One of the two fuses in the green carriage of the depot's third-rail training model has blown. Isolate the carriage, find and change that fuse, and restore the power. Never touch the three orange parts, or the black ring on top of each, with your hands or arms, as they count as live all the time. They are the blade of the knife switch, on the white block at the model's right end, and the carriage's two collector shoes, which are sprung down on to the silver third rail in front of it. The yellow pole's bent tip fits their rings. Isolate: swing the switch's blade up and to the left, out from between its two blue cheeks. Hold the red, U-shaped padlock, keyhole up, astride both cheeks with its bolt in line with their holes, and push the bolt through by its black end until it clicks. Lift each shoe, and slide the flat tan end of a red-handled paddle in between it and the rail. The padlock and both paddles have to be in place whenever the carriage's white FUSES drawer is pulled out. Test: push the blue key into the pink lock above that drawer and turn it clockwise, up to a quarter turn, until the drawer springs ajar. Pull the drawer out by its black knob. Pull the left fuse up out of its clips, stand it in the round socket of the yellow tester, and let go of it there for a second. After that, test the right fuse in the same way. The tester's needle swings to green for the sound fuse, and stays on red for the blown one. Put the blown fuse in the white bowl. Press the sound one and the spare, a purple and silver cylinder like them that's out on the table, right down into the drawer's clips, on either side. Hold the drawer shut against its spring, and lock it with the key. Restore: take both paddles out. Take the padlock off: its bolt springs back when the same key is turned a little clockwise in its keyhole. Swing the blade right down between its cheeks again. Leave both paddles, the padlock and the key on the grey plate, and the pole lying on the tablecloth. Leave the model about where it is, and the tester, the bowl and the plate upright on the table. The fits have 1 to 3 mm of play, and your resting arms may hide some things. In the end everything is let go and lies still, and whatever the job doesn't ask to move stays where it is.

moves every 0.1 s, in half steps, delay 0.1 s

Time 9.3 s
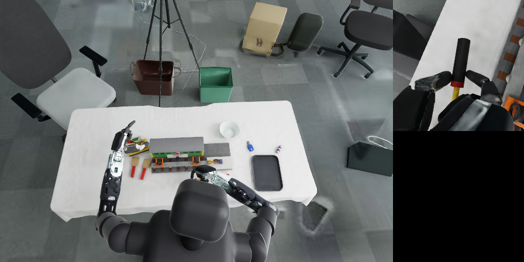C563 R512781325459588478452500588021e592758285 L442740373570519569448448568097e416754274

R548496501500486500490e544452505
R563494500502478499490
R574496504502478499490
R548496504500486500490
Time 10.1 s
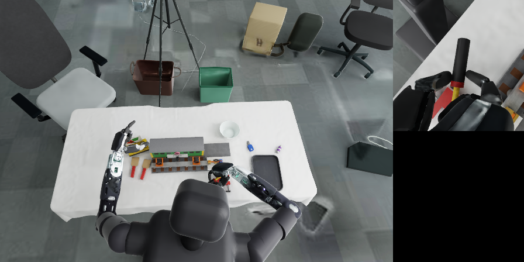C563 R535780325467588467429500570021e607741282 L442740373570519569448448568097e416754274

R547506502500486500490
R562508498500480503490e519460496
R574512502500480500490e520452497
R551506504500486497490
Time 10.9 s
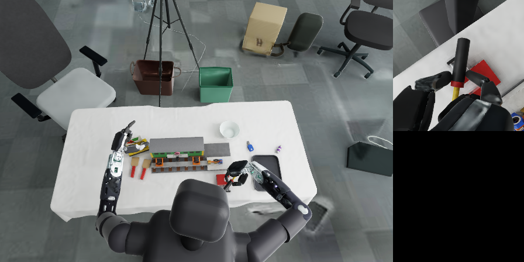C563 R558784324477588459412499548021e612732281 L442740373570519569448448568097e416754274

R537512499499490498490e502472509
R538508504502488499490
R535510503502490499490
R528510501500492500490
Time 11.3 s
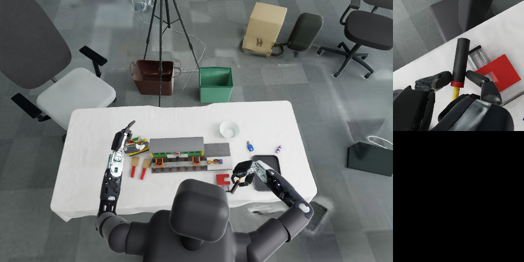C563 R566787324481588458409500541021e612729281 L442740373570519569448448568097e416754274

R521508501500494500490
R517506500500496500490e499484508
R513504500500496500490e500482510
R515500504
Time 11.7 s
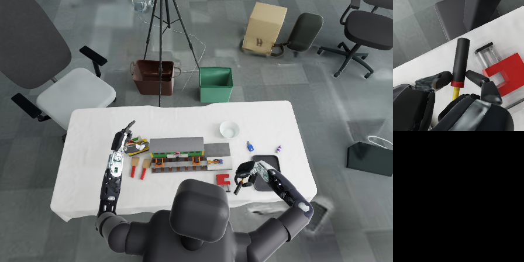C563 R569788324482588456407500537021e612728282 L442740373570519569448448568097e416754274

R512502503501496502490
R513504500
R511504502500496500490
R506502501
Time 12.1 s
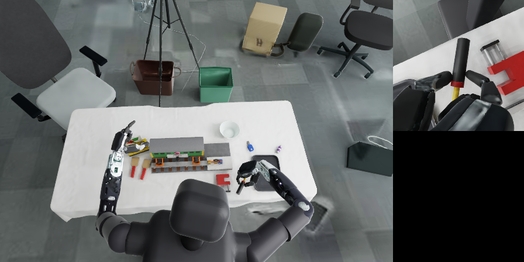C563 R572789324483588456406499535021e612727282 L442740373570519569448448568097e416754274

Re499492506
Re499492506
hold
hold
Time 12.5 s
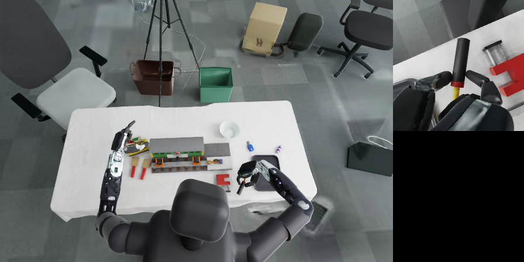C563 R572789324484588456406500533021e612726283 L442740373570519569448448568097e416754274

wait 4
R501518502503498500490
R501532502504496502490
R499532498504496502490
R499518498
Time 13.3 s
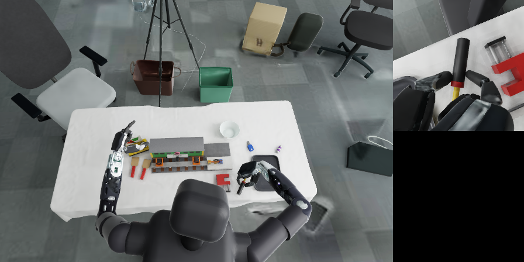C563 R572793325484589458405498532020e611728283 L442740373570519569448448568097e416754274

R499514498
R500516500
R497512500
R497506500500500500529
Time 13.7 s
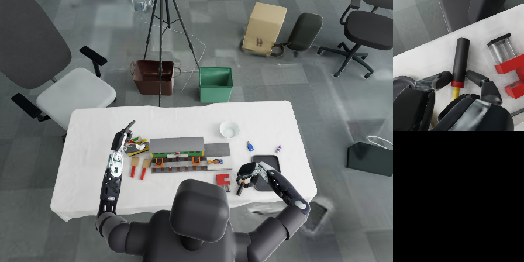C563 R572796324484590459405498532020e610730284 L442740373570519569448448568097e416754274

R499502498500500500529
R500502500500500500518
R500502500500500500505
R500500500
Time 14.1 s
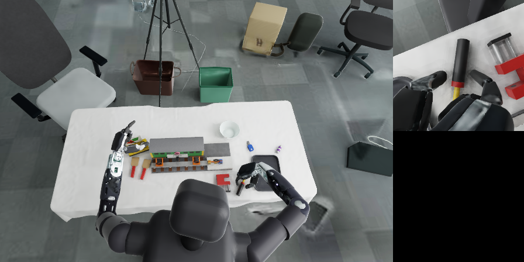C563 R572796324484590459405498532036e610730283 L442740373570519569448448568097e416754274

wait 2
R498494501515500494500
R498486501530502487500
R500484497533502487500
R501488494533502487500
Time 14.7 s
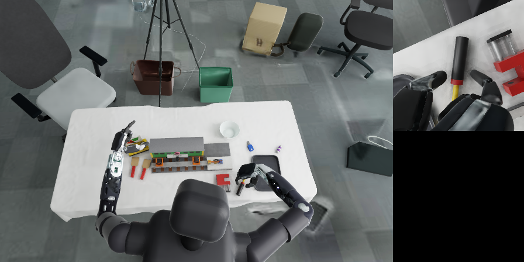C563 R572794325491596475406499533036e613727279 L442740373570519569448448568097e416754274

R499494496532502486500
R499496496532502486500e513474478
R499498496535502486500e511476479
R501498494534500485500
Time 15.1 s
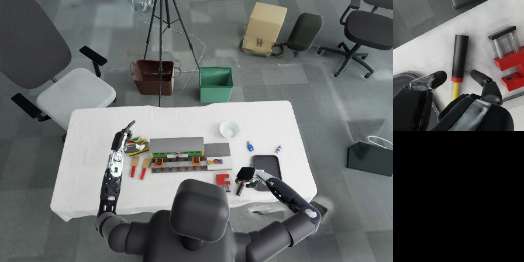C563 R572793325500600498406501535036e616724275 L442740373570519569448448568097e416754274

R498500494532502486500
R498502494533502487500
R500502493533502487500
R500500493532502486500
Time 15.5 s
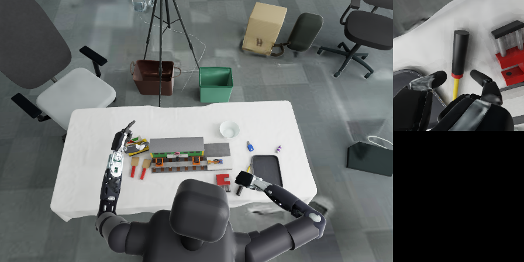C563 R572793325512595527407501537036e618721270 L442740373570519569448448568097e416754274

R498500494532502486500
R498502494532502486500
R500504493532502486500
R500502493532502486500
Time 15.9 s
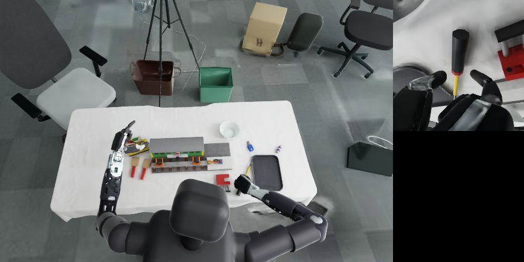C563 R572793325523583550408502539036e618720268 L442740373570519569448448568097e416754274

R500502493531502484500
R497504492530502487500
R495504494530502487500
R497504492532502486500
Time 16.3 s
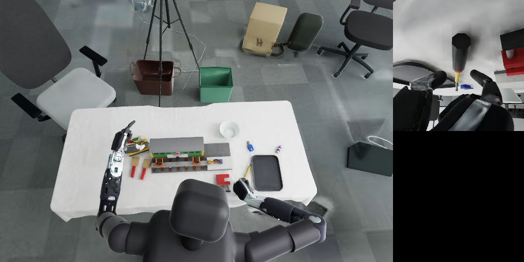C563 R572793325531568567409502541036e618722268 L442740373570519569448448568097e416754274

R495504494533502487500
R497506492530502487500
R499506496515502494500
R500504497
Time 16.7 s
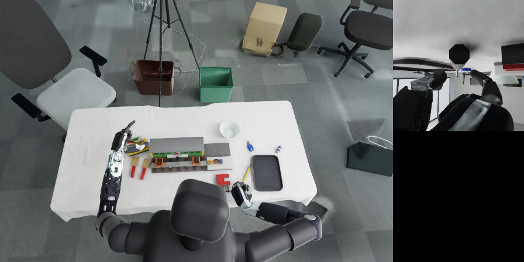C563 R572793324538547580410501543036e617726269 L442740373570519569448448568097e416754274

hold
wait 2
Re502518476
Re504534452
R502506493e502542440
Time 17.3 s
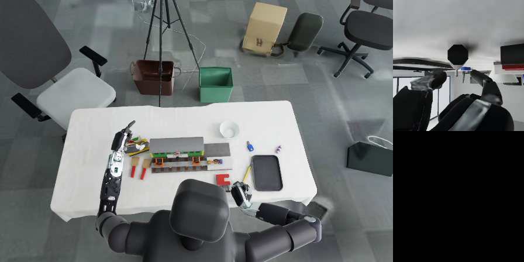C563 R572793324538546580410501543036e617730265 L442740373570519569448448568097e416754274

R501504494e497546437
R502504493e492548433
R505506494e487550430
R508508491498500494500e482552426
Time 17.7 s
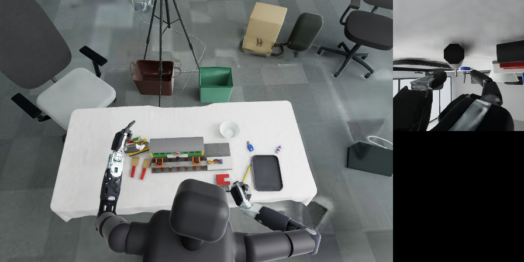C563 R571793325537547580410499543036e617736257 L442740373570519569448448568097e416754274

R512504493498500494500e476556418
R515502496e468562411
R516504495e458568409
R524504495498506494500e450568405
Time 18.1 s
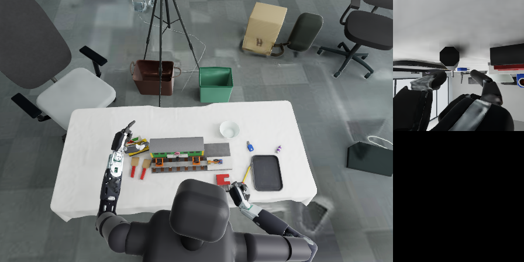C563 R569793325535547581409499540036e614744249 L442740373570519569448448568097e416754274

R530506493498508494500e450560410
R536508491495508494500
R530508490496508495500
R531504491497506492500
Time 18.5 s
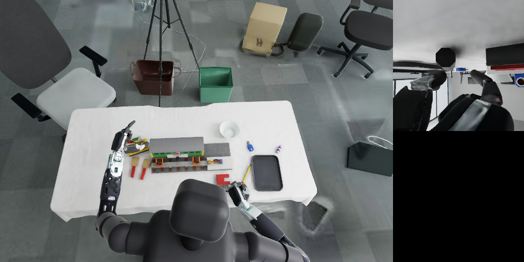C563 R568793325535547581409498541036e609751241 L442740373570519569448448568097e416754274

R531504491497506492500
R530504493497506492500
R530504493497506492500
R526502495498506494500
R522500499499504496500
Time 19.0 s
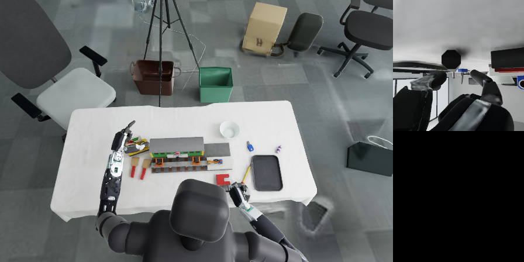C563 R570793324537547580409500542036e608752238 L442740373570519569448448568097e416754274

R514498499
R508498501
R504500502
hold
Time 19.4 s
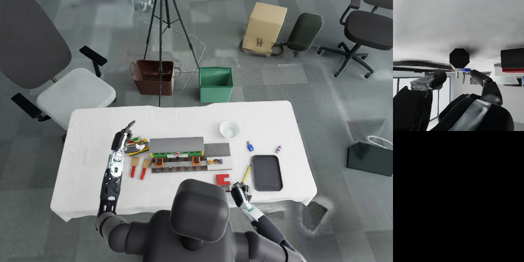C563 R572793324538547580410501543036e607752237 L442740373570519569448448568097e416754274

hold
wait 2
R503506498500502500500
R504510495500504500500
R502510496500506500500
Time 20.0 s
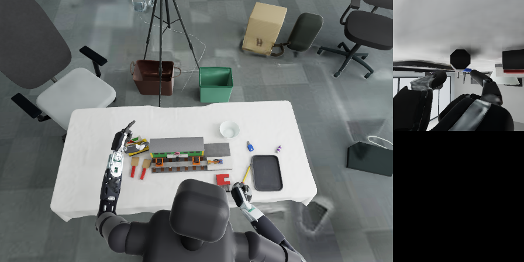C563 R572794323539547579410501543036e607753237 L442740373570519569448448568097e416754274

R502510499
R500510500
R500508500
R500508500
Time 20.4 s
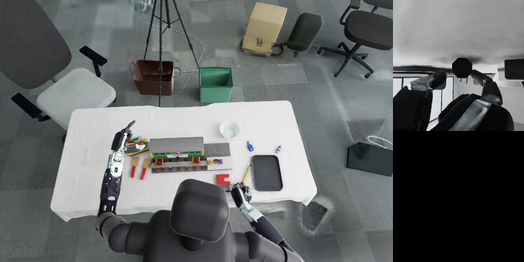C563 R572796323541547578411502546036e606754237 L442740373570519569448448568097e416754274

R500508500
R497508500
R497506500
R498506501e504496509
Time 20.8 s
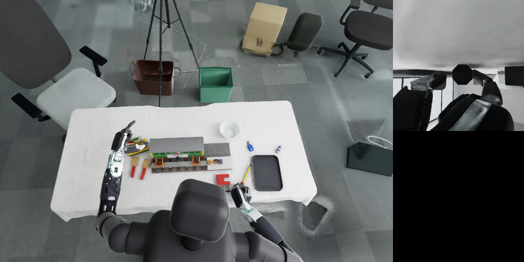C563 R572798323541547578411502546036e606754237 L442740373570519569448448568097e416754274

R498508501e506496511
R500510500
R502512499
R500500500500500500500
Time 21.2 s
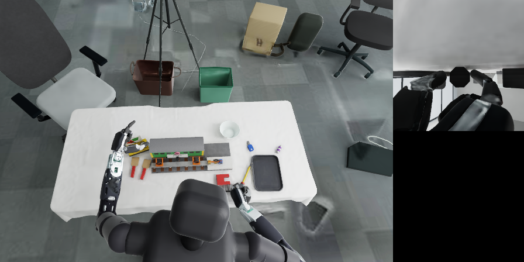C563 R572798323540545579411500545036e606754238 L442740373570519569448448568097e416754274

hold
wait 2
R499500498498500501496
R499498498
R499500498497500500462
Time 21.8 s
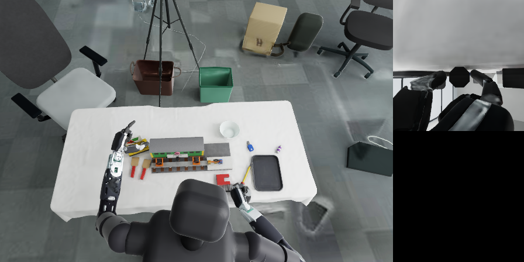C563 R572798323540546579411500545036e606754238 L442740373570519569448448568097e416754274

R500500500497500500463
R498498501500500500487
R498498501500500500486
R500500500500500500486
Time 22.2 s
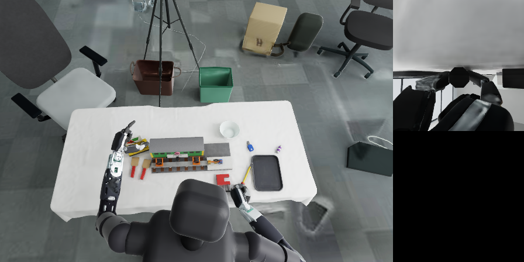C563 R572798323541547578411501545019e607753238 L442740373570519569448448568097e416754274

R501476502
R501454504500496500490
R506456515503482500490
R513470523502472499490
R518480527500470497490
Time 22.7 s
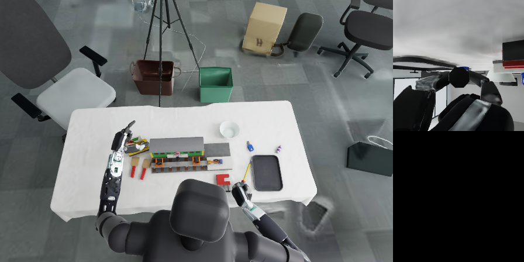C563 R572791325533547582407500537019e610749239 L442740373570519569448448568097e416754274

R519484528502468499490
R518486527502472499490
R517488522500478497490
R512490519499482498490
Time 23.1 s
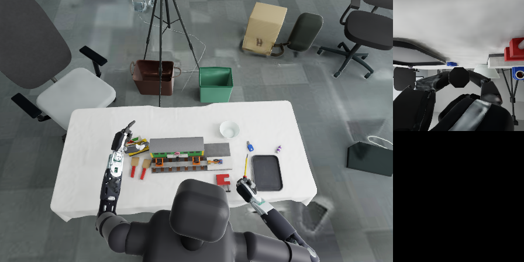C563 R575788330514547587401500516019e614743243 L442740373570519569448448568097e416754274

R508494511500490500490
R507494510502492499490
R506494511502490499490
R507492512502488499490
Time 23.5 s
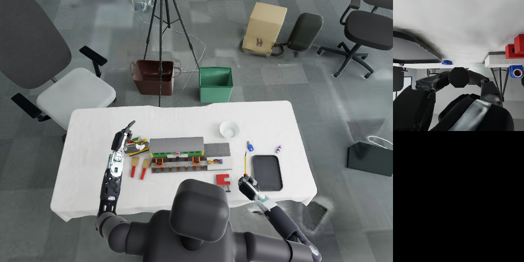C563 R576787332505547588400501506019e615740245 L442740373570519569448448568097e416754274

R507492512500488500490
R510494513500488500490
R507496510500492500490
R504496505
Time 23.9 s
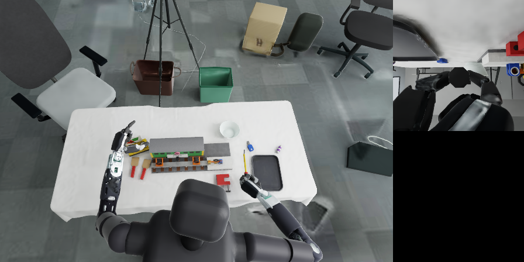C563 R577786334498547588400501497019e616739246 L442740373570519569448448568097e416754274

hold
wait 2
R484490479494498499490
R466482455489494498490
R458480444486490498490
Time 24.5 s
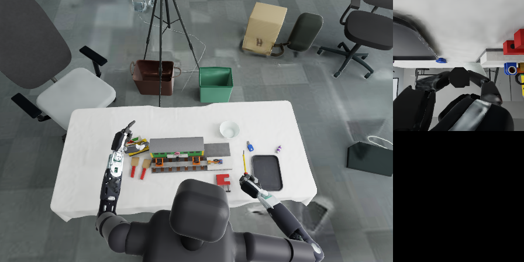C563 R575784332497549587400501496019e617737246 L442740373570519569448448568097e416754274

R472488463492494499490
R472486466490494500490
R459480456486494501490
R453476451486494501490
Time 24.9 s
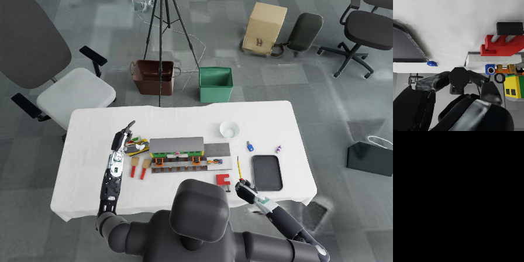C563 R567780322493558581400501491019e618731244 L442740373570519569448448568097e416754274

R469486466491494502490
R467486470490496503490
R452480463484498502490
R443476458482498503490
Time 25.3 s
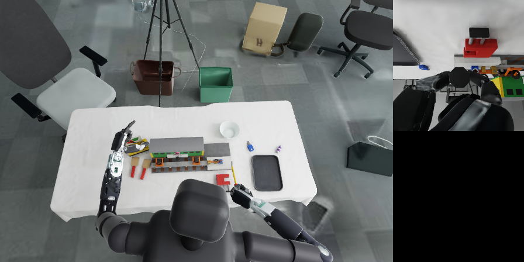C563 R560778315491564576401499489019e619729244 L442740373570519569448448568097e416754274

R462482473489498506490
R458480487484502509490
R444476489477506513490
R448476494484502512490e489544528
